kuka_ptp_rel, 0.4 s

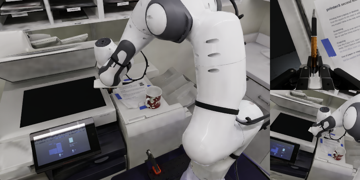R joints 6 23 6 -122 -27 155 58, 610 126 52, 23 -10 -97, -40 -92 0, 15. Camera -184 358 710, 70 -34 -63, -44 -90 0

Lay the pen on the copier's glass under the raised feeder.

PTP_REL {A1 4.51, A2 0.84, A3 0.14, A4 1.70, A5 -0.81, A6 -2.02, A7 4.92}
GRIP(0.0)
